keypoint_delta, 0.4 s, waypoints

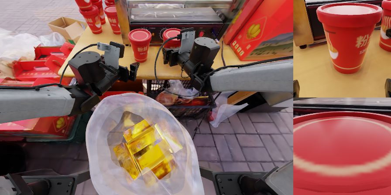R 122 285 431, -33 13 94, 94 0 33, 85. L -82 286 341, 41 17 89, 91 0 -42, 98. Camera 344, 1 87 49, 100 -1 0

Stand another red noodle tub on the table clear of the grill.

R502476500504506500495505497 L500500500
